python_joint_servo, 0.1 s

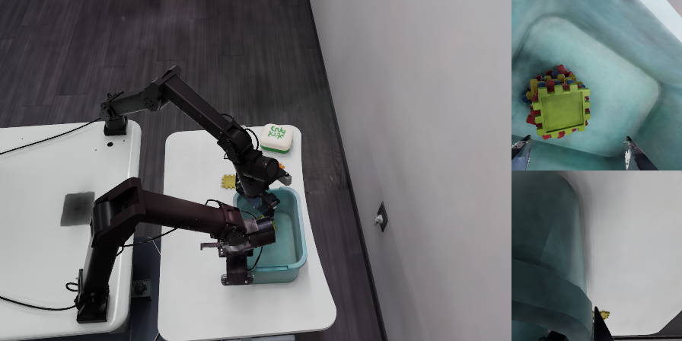R joints 11 110 74 -47 -22 104, 352 -173 110, 1 39 -92, -100 5 1, 14. L joints -41 142 126 -50 -2 -70, 435 -73 111, 28 -24 -93, 45 -82 35, 67. Camera 346 -768 1184, 6 62 -79, 100 -9 0
right.servo_j([0.190, 1.922, 1.291, -0.828, -0.385, 1.809])
right.gripper.move(0.014)
left.servo_j([-0.707, 2.472, 2.192, -0.876, -0.035, -1.221])
left.gripper.move(0.067)

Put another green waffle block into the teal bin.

right.servo_j([0.190, 1.925, 1.289, -0.827, -0.377, 1.812])
right.gripper.move(0.010)
left.servo_j([-0.708, 2.464, 2.188, -0.867, -0.032, -1.220])
left.gripper.move(0.068)
